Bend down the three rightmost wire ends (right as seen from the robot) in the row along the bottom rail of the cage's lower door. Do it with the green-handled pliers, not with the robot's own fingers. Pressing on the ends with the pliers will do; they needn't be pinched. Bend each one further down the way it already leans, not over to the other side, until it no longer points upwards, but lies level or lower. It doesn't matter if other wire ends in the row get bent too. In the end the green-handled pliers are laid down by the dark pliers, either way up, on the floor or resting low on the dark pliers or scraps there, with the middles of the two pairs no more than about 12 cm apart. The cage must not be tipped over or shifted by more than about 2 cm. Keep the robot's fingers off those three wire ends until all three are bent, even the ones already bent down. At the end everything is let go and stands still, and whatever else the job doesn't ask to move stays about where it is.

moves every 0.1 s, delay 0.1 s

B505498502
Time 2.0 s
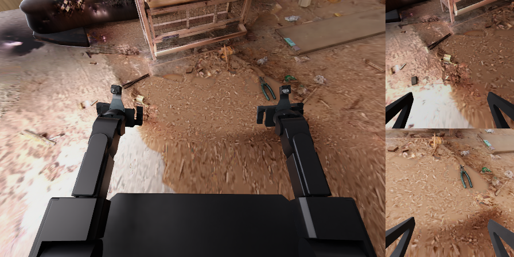C561 R576631347512554583598482497099e579606230 L436632347493556583599515498099e429606230

R500502498 B509496506
R500502498 B514495509
R500502498 B518493510
R500502498 B519492511
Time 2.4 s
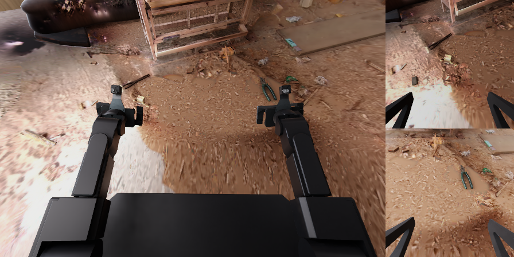C561 R575631348512554583598482497100e579606230 L436632347493556583599515499099e429606230

R500502498 B520492511
R500502498 B520492511
R500502498 B520492511
R500501499 B520492511
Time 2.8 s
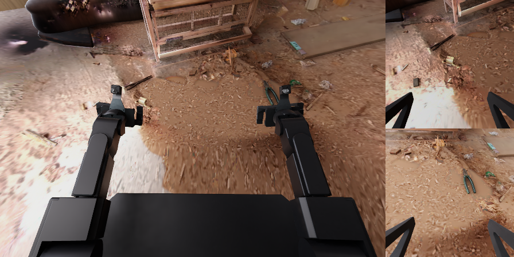C560 R578630350513554583598482497100e580605233 L438631350494556583599515498099e430605233

B520491511
B519491511
B519491511
B519491511
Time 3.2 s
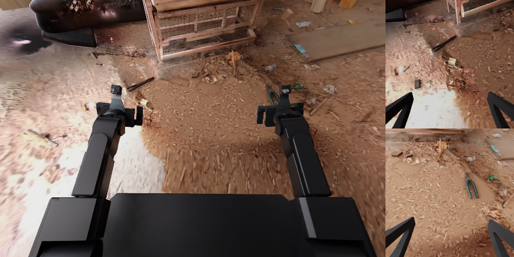C560 R579630351512554583598482498100e583605234 L440631350493556583599515499099e433605233

B520492511
B520492511
B520492511
B520492511
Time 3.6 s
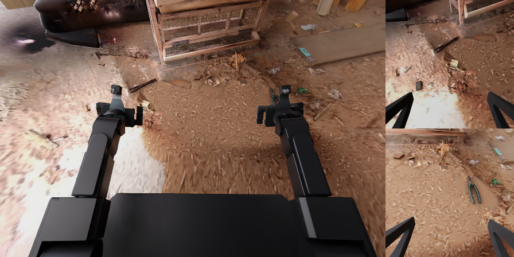C560 R578631351512554583598482498100e582606233 L439632350493556583599515499099e432606233

B520492511
B520491511
B519491511
B519491512
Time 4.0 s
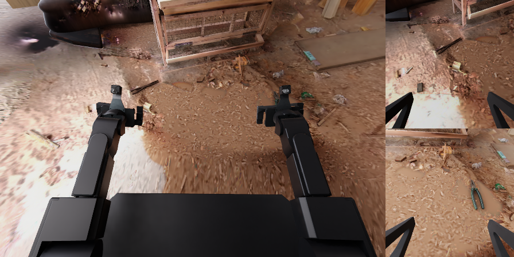C560 R580629350513554583598482496100e582604232 L441630350494556583599515498099e432604233

B519491512
B519492511
B520492511
B520492511
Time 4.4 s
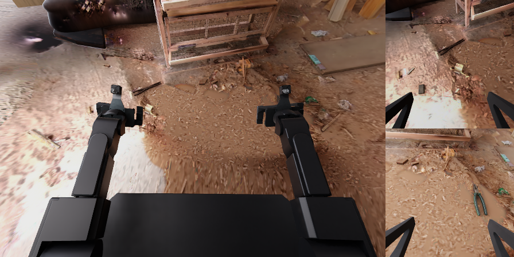C560 R579630351511554583598482498100e583605234 L439631349492556583599515499099e433605232

B520492511
B520491511
B520491511
B519491511
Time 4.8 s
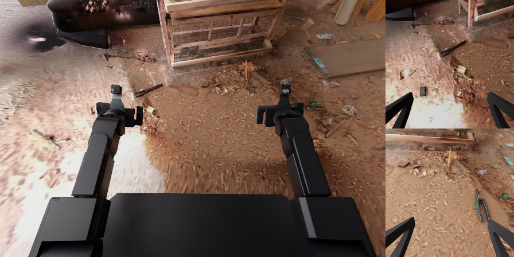C560 R579630350512554583598482498100e584605233 L440631348492556583599515499099e434605231

B519491511
B519492511
B519492511
B520492511
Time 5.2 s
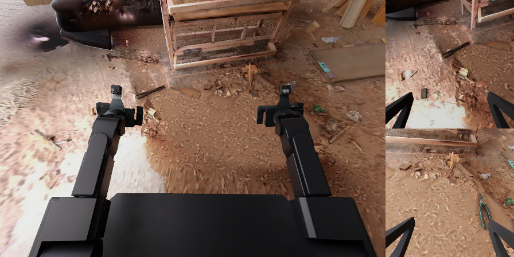C560 R575632348513554583598482497100e578607231 L436632348493556583599515498099e428607232

B520491511
B520491511
B520491511
B519491511
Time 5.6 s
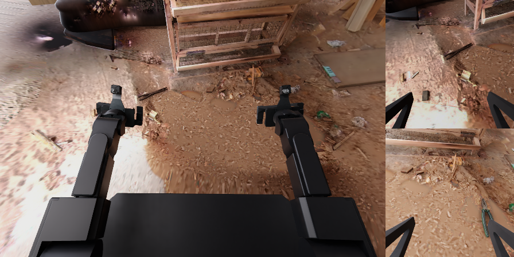C560 R575630348512554583598482498100e579605231 L436631347493556583599515499099e429605230

B519492511
B519492511
B519492511
B519491511
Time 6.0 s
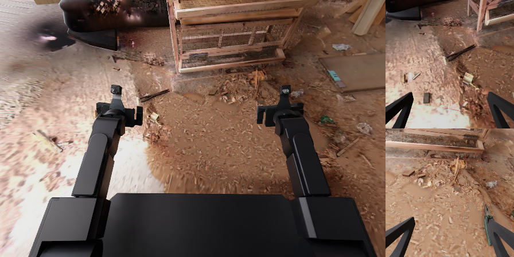C560 R577632349511554583598482499100e582607232 L437633346492556583599515500099e432607229

B520491511
B520491511
B520491511
B520491511
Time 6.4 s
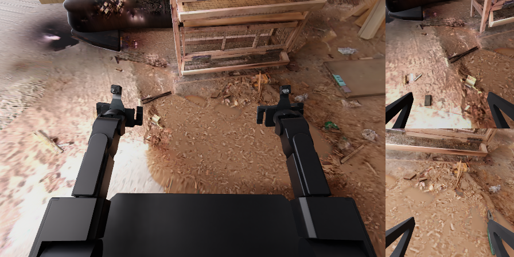C560 R578630349511554583598482498100e582605232 L438631347492556583599515500099e432605230

B519491511
B519492511
B519492511
B519492511
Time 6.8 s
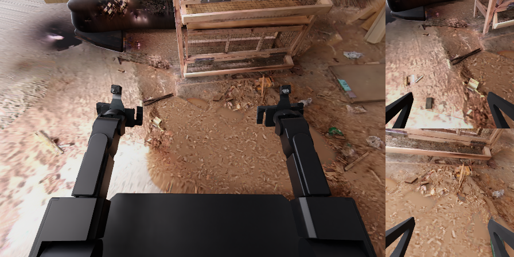C560 R574631353511554583598482499100e579606235 L435632350492556583599515500099e429606233

B519491511
B519491511
B519491511
B519491511
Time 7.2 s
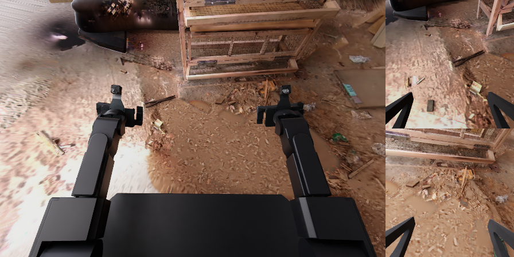C560 R580633351512554583598482498100e584608234 L441634349492556583599515499099e434608233

B520491511
B520492511
B520492511
B519492511
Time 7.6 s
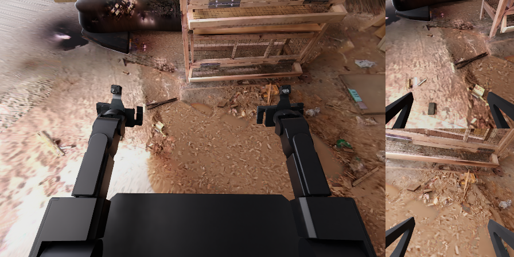C560 R576633353512554583598482498100e580608235 L437633352493556583599515499099e430608235

B519491511
B519491511
B519491511
B519491511
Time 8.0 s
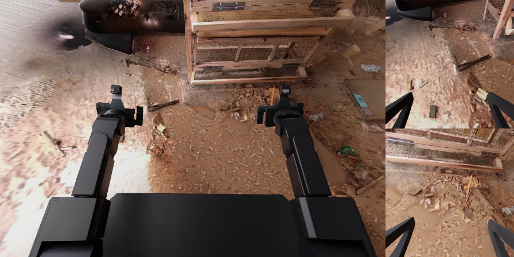C560 R578628352511554583598482498100e582603235 L438629350492556583599515499099e432603233

B519491511
B519491511
B519491511
B519491511
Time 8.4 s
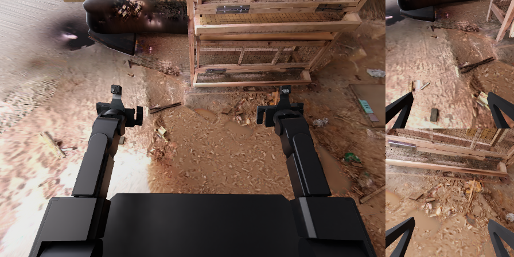C560 R578630352511554583598482498100e583605234 L439631350492556583599515500099e432605233

B519491511
B519491511
B520492511
B520492511
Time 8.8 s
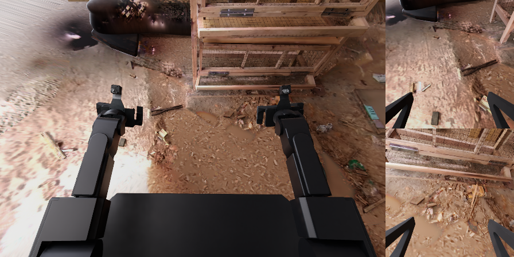C560 R578629351512554583598482498100e582604234 L439630350492556583599515499099e432604233

B520492512
B519492512
B519492511
B519492511
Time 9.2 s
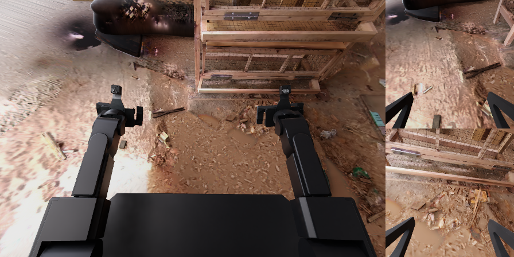C560 R578635349513554583598482496099e580610232 L438636350494556583599515497099e429610233

B519492511
B515494508
B510496505
B506497502
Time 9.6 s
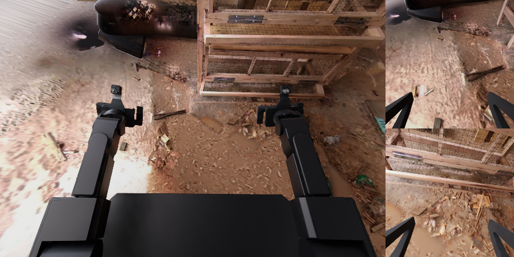C560 R576631349513554583598482497099e579606232 L437632350493556583599515498099e428606232

hold
hold
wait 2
R508503491499500500489
R515506482499501501489
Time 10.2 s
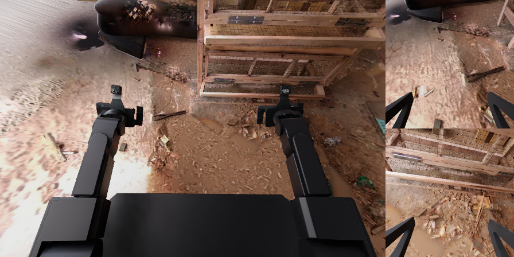C560 R583630346511554583598482498097e587604228 L444630345493556583599515499099e437604228

R525511472498502501494
R530513468497503501500
R528509472498502501500
R526507474498502501500
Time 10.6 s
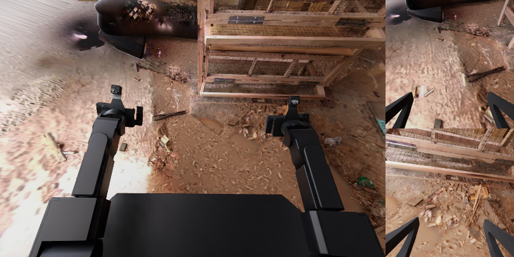C560 R590634337511557581599485497087e591604220 L444630345493556583599515499099e437604228

R527508472497503501500
R528510470497503502500
R520507478498502501500
R521507479498502501500
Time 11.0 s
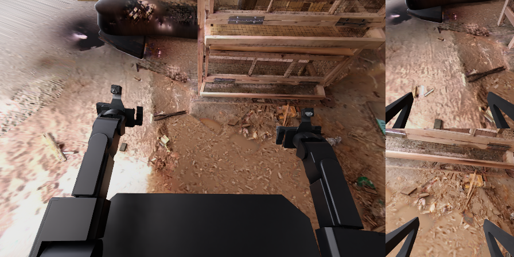C560 R599638327512561579599487495087e595602212 L444630345493556583599515499099e437604228

R522507477498502502500
R529511470496504501500
R522508478497503501500
R519508480497502501500
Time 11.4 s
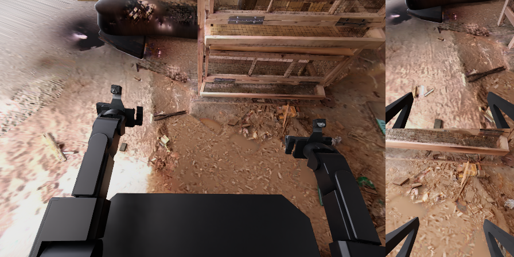C560 R607642319513564576599490492087e598600205 L444630345493556583599515499099e437604228

R523509476497502502500
R530514468496504502500
R523512476496503501500
R520513478496502501500
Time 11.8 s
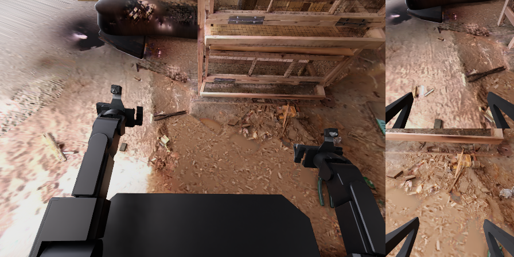C560 R614645311513566574599493490087e601597199 L444630345493556583599515499099e437604228

R523512476496503502500
R531517467495504502500
R523514475496503501500
R522514477496503501500
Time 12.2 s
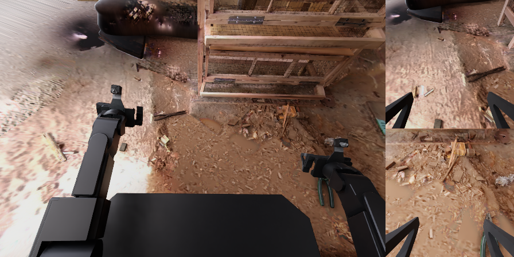C560 R621649303512569571599495488087e604594195 L444630345493556583599515499099e437604228

R523514477497503502500
R530518468495503501500
R523515474495503501500
R521515476496503501500
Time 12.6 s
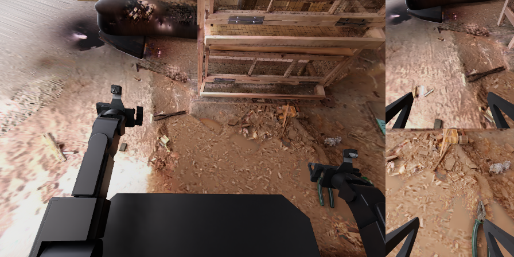C560 R628654295512572568599497485087e606592192 L444630345493556583599515499099e437604228

R522516477497502502500
R530521469495503501500
R525516474496503500500
R521517477497502501500
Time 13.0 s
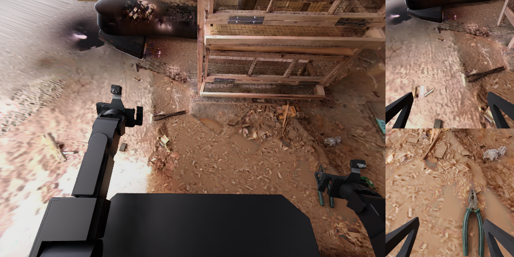C560 R635660288512574566599499484087e609589190 L444630345493556583599515499099e437604228

R521520478
R528525473497503500500
R522520478496503500500
R513519486497502500500
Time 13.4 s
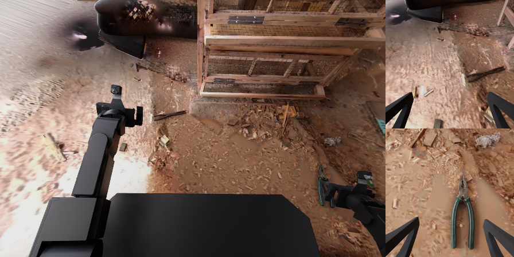C560 R642667281512575565598500482087e612587190 L444630345493556583599515499099e437604228

R510517493
R510517495
R507514499
R506511500
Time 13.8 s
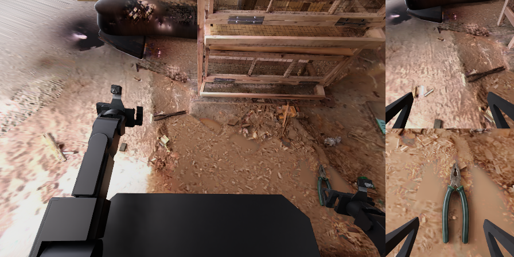C560 R645673277513576564598500480087e613587192 L444630345493556583599515499099e437604228

R505509500
R504508500
R505507500
R504507500
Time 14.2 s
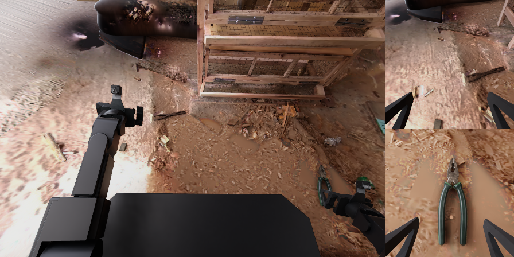C560 R647677276513576564598500480087e614588195 L444630345493556583599515499099e437604228

R505506500
R503504501
R502501502
R501499503
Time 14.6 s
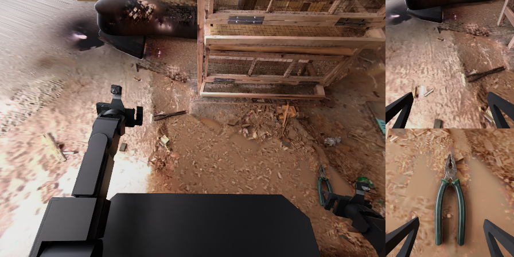C560 R648679275513576563598500480087e615588197 L444630345493556583599515499099e437604228

R501499504
R501499504
R501499503
R501498503
hold
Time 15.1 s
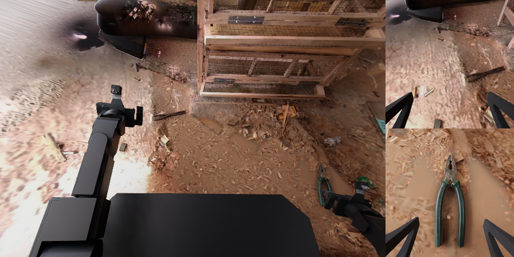C560 R648679276513576563598500480087e615588198 L444630345493556583599515499099e437604228

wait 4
R500506505500499501500
R500512511
R502516512
R501515507
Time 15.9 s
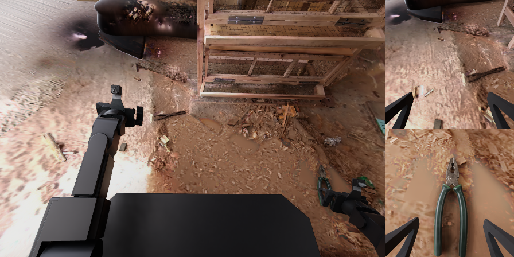C560 R648681280511576564598500482087e616589202 L444630345493556583599515499099e437604228

R501515500
R501512498499500500500
R501509499
R501508499
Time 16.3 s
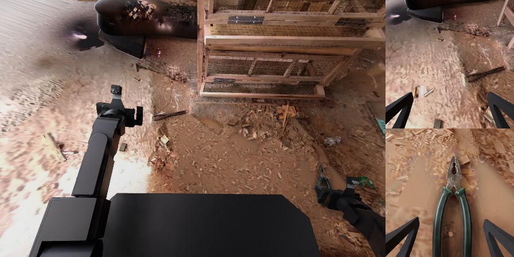C560 R648686282511576564598500483087e616590210 L444630345493556583599515499099e437604228

R500509499
R500509498
R500507498
R501506497
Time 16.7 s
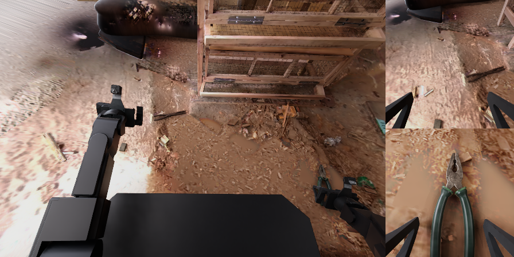C560 R648689282511576564598500483087e617590214 L444630345493556583599515499099e437604228

R501504498
R501502498
hold
hold
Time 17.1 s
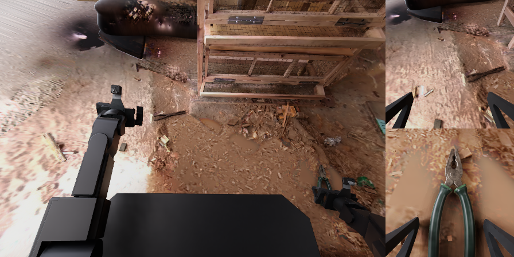C560 R648690282511576564598500482087e617590216 L444630345493556583599515499099e437604228

hold
R500500499500500500460
R500500499500500500460
R500500498500500500460
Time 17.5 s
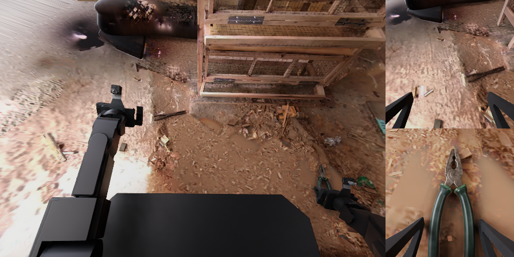C560 R648690282511576564598500482064e617590216 L444630345493556583599515499099e437604228

R499500499500500500460
R499500499500500500460
R499500499500500500460
R499489500
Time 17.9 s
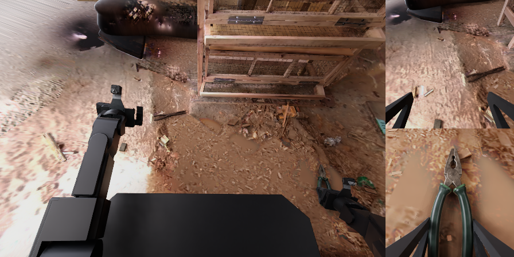C560 R648690282511576564598500482054e617590215 L444630345493556583599515499099e437604228

R499478502
R497461509505500500490
R498449519508500499490
R496441535513499498490
